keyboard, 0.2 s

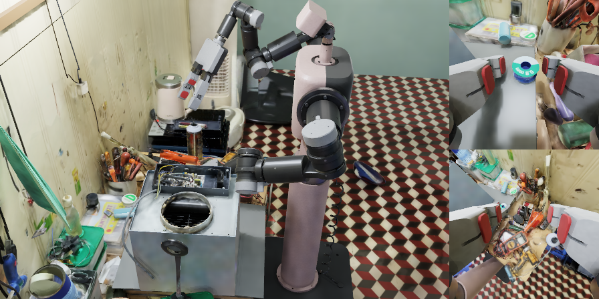R -152 948 1727, -48 82 -32, -38 13 91, 106. L -237 1252 1476, -84 55 5, 1 -6 100, 87. Camera 1344, 0 56 83, 100 0 0

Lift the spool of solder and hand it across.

L> d1 f1 x37
